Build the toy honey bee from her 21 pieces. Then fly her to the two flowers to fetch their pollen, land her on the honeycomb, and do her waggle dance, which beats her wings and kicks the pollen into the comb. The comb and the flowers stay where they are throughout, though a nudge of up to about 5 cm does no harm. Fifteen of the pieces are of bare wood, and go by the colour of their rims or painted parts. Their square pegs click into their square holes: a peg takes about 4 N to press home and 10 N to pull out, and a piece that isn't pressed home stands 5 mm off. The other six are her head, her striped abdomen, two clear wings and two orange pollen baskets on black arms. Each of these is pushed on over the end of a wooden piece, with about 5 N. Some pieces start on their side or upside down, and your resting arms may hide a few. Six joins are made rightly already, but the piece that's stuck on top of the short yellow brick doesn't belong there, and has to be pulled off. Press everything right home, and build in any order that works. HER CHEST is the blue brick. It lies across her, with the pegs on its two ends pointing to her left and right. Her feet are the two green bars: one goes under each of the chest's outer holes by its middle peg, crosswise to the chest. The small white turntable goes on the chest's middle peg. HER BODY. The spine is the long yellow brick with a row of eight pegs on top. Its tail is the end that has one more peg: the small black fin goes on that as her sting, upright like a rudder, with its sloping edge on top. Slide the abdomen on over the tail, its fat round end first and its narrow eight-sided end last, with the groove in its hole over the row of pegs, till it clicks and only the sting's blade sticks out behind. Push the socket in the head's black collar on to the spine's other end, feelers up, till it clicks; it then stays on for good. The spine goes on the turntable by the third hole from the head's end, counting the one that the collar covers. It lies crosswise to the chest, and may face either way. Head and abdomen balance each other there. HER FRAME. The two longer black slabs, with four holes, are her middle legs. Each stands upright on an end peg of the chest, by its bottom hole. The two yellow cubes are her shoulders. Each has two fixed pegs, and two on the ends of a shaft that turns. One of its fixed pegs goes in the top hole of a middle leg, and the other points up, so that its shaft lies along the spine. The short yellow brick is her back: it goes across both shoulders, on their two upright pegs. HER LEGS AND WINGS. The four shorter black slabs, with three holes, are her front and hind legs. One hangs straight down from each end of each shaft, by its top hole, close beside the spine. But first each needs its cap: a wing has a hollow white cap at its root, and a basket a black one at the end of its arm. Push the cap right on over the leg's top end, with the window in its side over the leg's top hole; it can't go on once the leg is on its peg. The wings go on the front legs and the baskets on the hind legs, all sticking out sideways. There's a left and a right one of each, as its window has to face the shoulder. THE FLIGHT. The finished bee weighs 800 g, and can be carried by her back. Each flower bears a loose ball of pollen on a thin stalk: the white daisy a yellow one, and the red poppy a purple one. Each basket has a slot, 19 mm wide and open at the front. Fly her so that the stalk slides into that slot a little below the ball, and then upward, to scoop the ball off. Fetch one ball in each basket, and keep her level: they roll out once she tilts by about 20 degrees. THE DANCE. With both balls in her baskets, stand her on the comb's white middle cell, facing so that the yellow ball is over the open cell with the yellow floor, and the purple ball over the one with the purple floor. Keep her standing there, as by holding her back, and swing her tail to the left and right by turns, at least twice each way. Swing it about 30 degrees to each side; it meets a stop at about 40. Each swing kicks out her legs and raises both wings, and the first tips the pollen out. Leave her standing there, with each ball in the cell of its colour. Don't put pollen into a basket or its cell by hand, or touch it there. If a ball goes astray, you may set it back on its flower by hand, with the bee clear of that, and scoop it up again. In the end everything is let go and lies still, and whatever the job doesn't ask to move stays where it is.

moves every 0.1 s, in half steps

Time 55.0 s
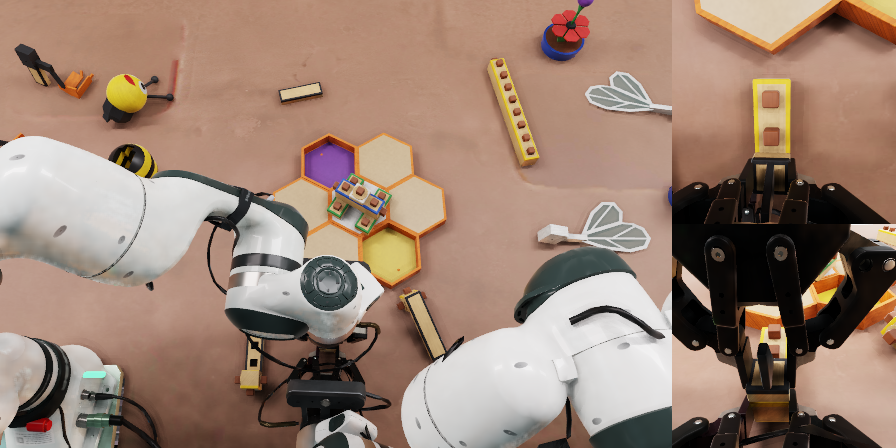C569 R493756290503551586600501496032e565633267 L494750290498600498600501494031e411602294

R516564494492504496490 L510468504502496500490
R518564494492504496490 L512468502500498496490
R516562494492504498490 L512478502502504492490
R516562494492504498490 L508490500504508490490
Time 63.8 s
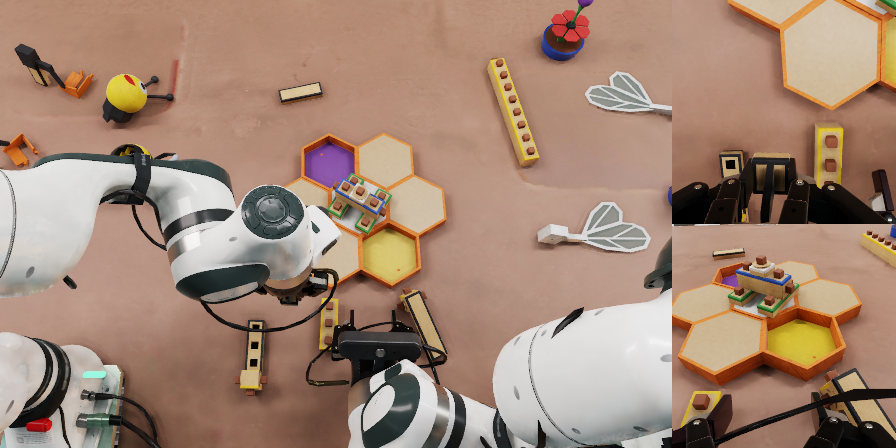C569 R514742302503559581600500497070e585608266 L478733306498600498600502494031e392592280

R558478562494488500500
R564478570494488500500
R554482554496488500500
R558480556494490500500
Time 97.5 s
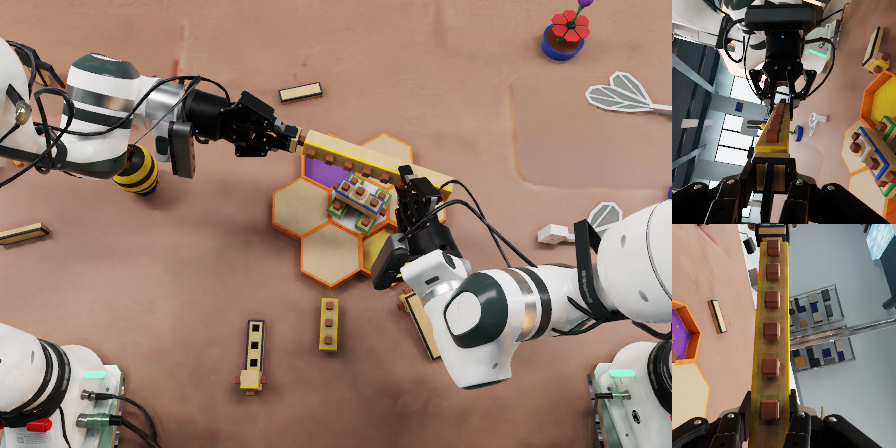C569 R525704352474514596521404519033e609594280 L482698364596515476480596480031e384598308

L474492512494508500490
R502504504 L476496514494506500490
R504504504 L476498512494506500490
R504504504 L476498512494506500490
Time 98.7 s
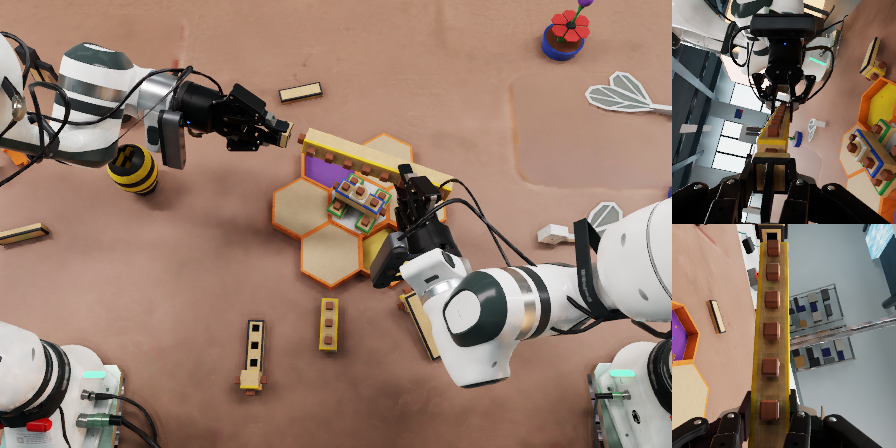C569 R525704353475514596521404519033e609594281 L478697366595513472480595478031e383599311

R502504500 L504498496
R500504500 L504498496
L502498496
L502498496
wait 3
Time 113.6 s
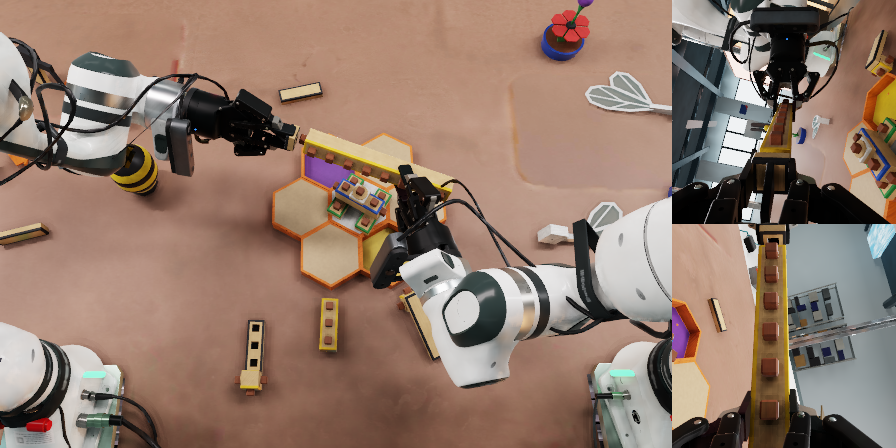C569 R526705353475514596520404519033e609595281 L481698365596512475483596478031e383600311

L508504506
L506504506
L502504504
L502504502
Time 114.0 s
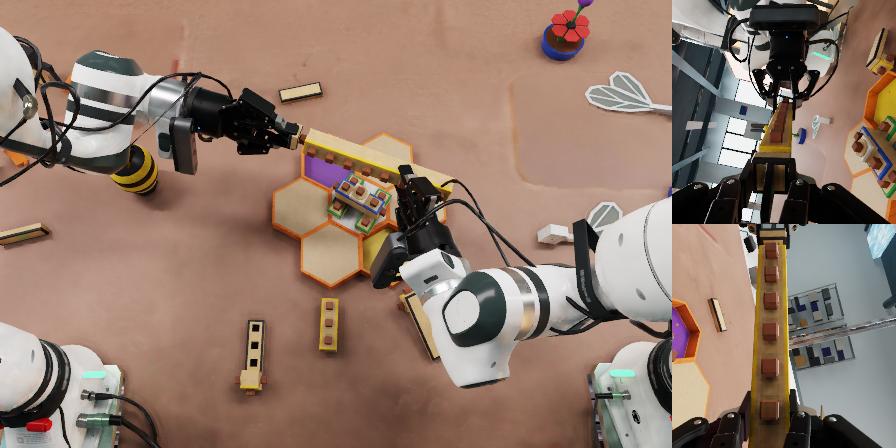C569 R526705353475514596520404519033e609595281 L482699366596512475483596478031e384600312

L502502500
hold
L502502498
hold
L502502498
L504500498
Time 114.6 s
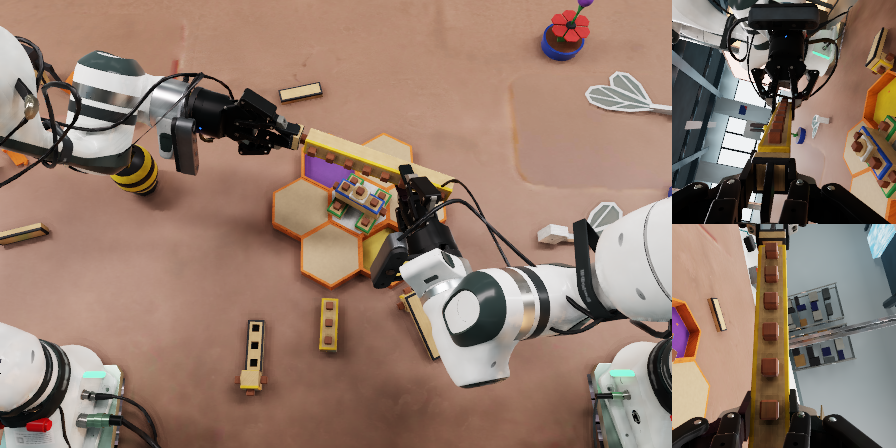C569 R526705353475514596520404519033e609595281 L483699366596512475482596478031e384600312

L504500496
hold
hold
hold
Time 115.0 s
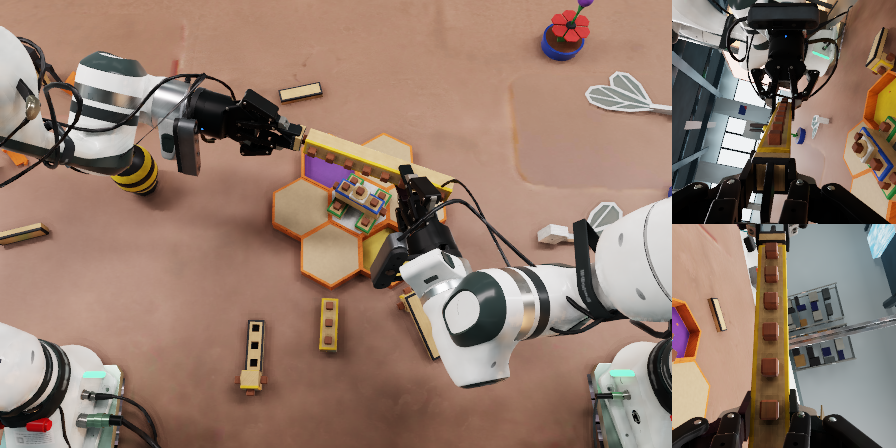C569 R526705353475514596520404519033e609595281 L484699366596512475482596478031e384600312

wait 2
R494496500 L504504498494510502490
R490496500 L510506494488518502490
R490496500 L510504492486514498490
R490496500 L506502490484510494490
R488496498 L504500488492502492490
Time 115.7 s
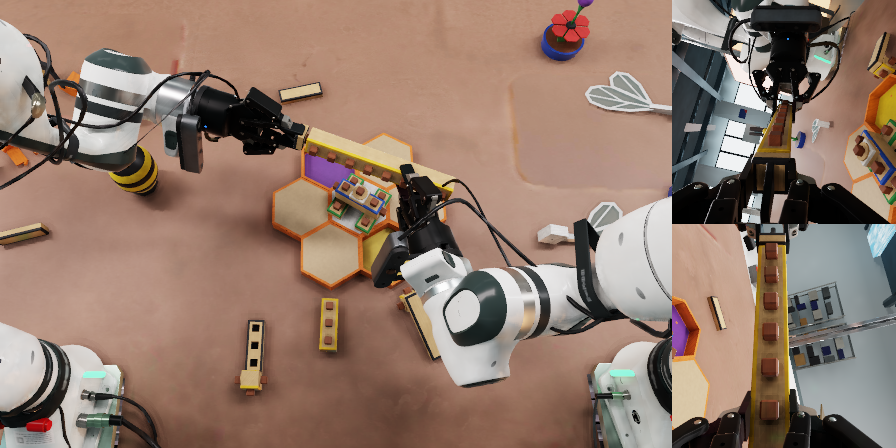C569 R526705353475514596520404519033e609595281 L485700366595511472482595476031e385602314

R486494498 L502494486498496492490
R486494500 L502490490508494496490
R486494500 L502490490514494502490
R486494500 L502492490514498508490
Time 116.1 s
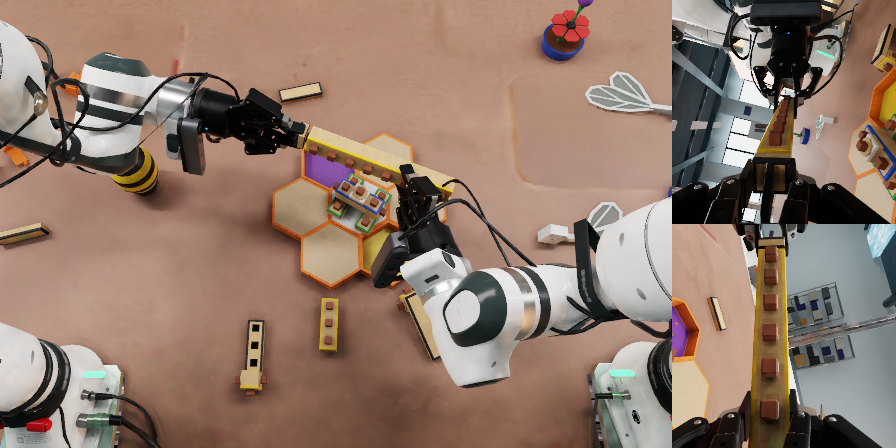C569 R526705353475514596520404519033e609595281 L485700367596509475485596478031e385602315

R488496500 L502494490514504514490
R488496500 L502496486508510512490
R490498498 L502500482500516512490
R494502498 L504502476494514504490
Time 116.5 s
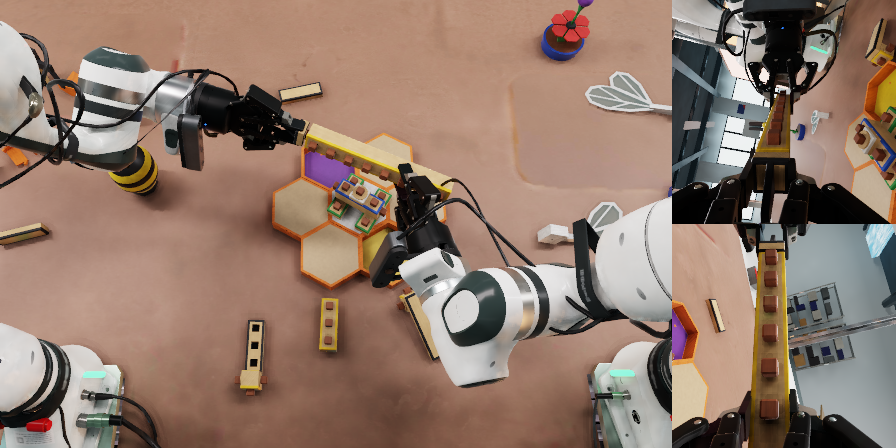C569 R525704353475514596521404519033e609595281 L485699368596514475481596481031e385601313

R496502498 L508500474492508498490
R482496502500496500490 L524502466488512498490
R466488504500496502490 L538502456484520500490
R456484506 L548502452484516494490
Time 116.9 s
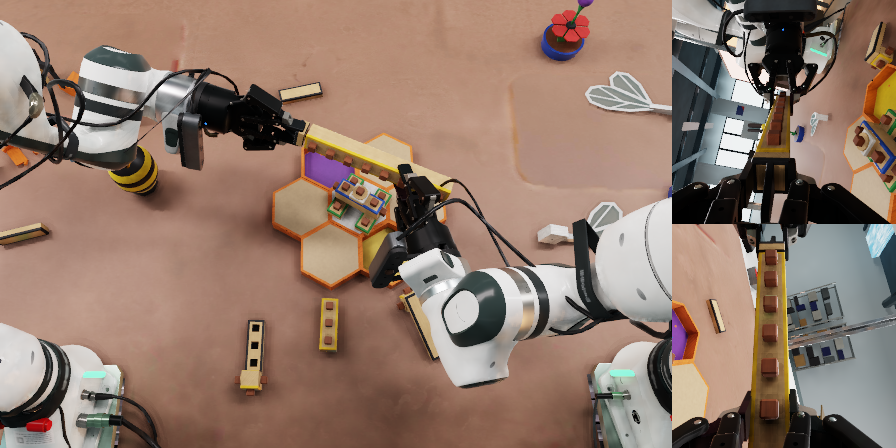C569 R525704353475514596521404519033e609595281 L485699368596514474481596480031e385601313

R446480508500494504490 L556502446484512490490
R446480508500494504490 L554502446494508494490
R444480508500494504490 L552502446506504498490
R446480508502494504490 L548500446508512504490
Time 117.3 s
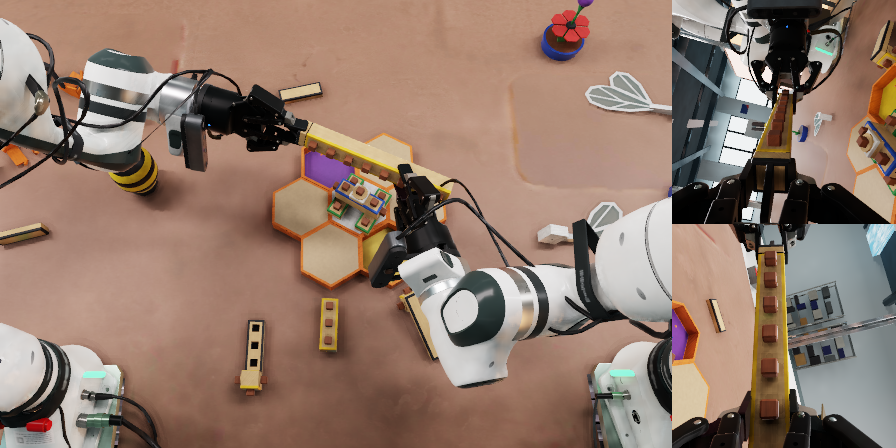C569 R525704353476514596521404519033e609595281 L486700368596511476483596478031e385602315

R446480508502492504490 L546500444506518508490
R456484506502494502490 L534498446500516506490
R468490504 L524498452496514502490
R468490504 L522498450494514500490
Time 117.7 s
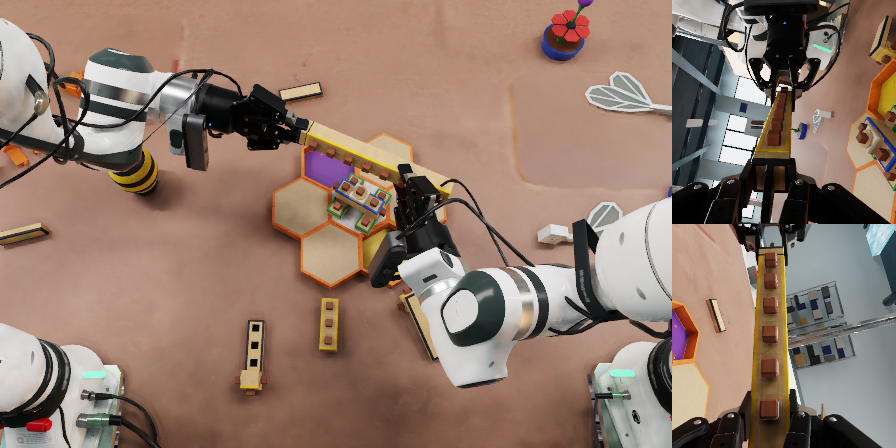C569 R525704353476514596521404519033e609595281 L486700369596512476483596479031e385602314

R476494504500496500490 L516496456494514500490
R482496502 L510496458494512500490
R488498502 L504496462494512500490
R494500500 L500496464494510500490
R500502500 L494496468494510502490
R504506498500498498490 L490496472496510502490
R508506498 L486496474496508502490
R508506498 L486496474496508502490
R508506498 L486496474496508502490
R510506498 L486496474496508502490
R510506498 L486496474496508502490
R510506500 L486496474496508502490
R512506502 L488494478496506502490
R514506506 L492494484
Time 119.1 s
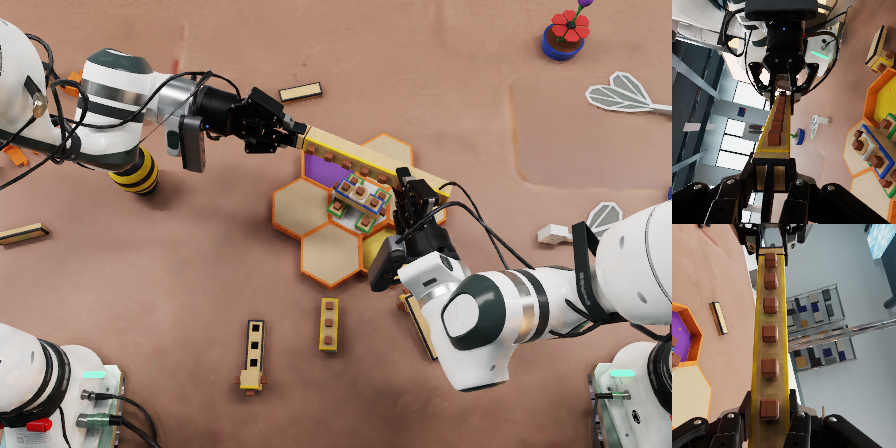C569 R525704351474514596521404520033e609595280 L485700367596512473482596478031e385602314

R514504510 L494492488
R514504510 L496494492
R514504510 L496494496
R514506510 L498496500
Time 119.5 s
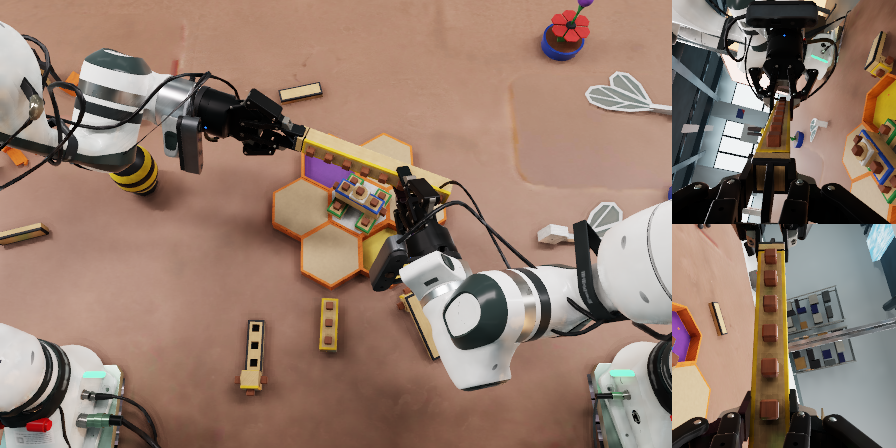C569 R525704352474514596520404519033e609594280 L485699365595513472481596478031e385601313

R512506508
R512508504
R508506500 L498502504
R506506498 L498502506
